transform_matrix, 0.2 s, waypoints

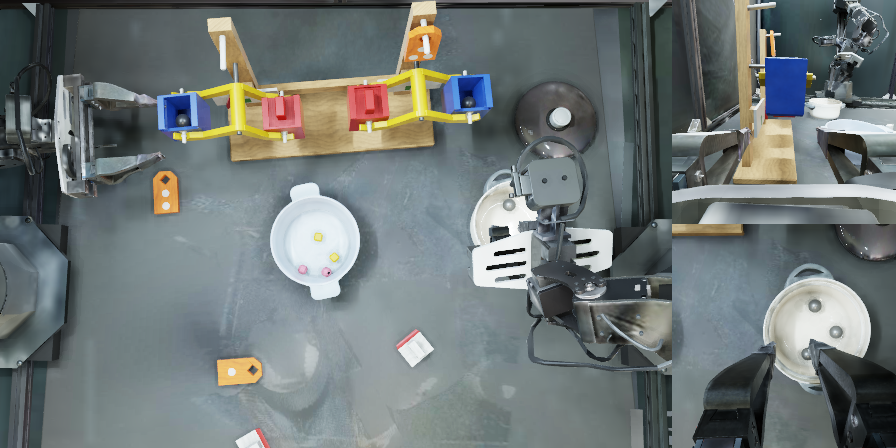R 78 -212 110, 44 9 -89, 13 -99 -3, 26. L 201 231 114, 10 -99 5, -100 -9 3, 59. Camera -2 -9 857, 12 1 -99, 1 -100 -1
right matrix: 0.887 0.132 0.442 0.078 0.103 -0.991 0.089 -0.212 0.450 -0.034 -0.892 0.110; gripper: 0.026
left matrix: 0.023 -0.995 0.096 0.201 0.050 -0.095 -0.994 0.231 0.998 0.028 0.048 0.114; gripper: 0.059

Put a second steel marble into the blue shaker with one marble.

right matrix: 0.897 0.083 0.434 0.075 0.065 -0.996 0.057 -0.228 0.437 -0.023 -0.899 0.104
left matrix: 0.020 -0.995 0.096 0.201 0.050 -0.095 -0.994 0.231 0.999 0.025 0.048 0.114
